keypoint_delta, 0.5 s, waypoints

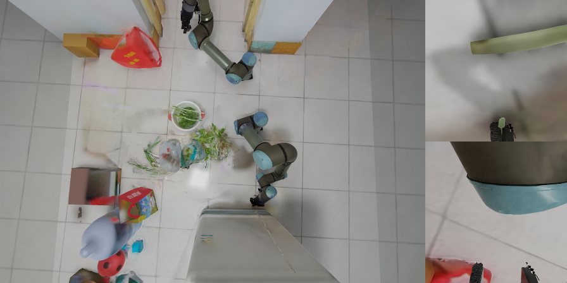R -208 1110 891, -32 94 -12, 37 1 -93, 32. L 347 1426 -439, -22 80 -55, 93 0 -37, 3. Camera 1446, 0 100 7, 100 0 0

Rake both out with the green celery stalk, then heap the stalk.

R500500500501500496498500504 L550499495448501525463501533
